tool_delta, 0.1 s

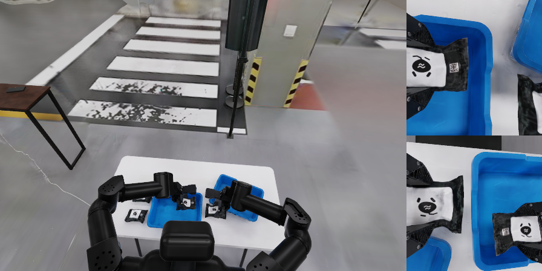R 101 1176 513, -31 95 2, 7 0 100, 58. L -79 1219 578, 31 95 6, -2 7 -100, 59. Camera 1293, 2 72 69, 100 -3 0

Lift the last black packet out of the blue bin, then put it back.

R500500500500500500459 L488505532500499500481
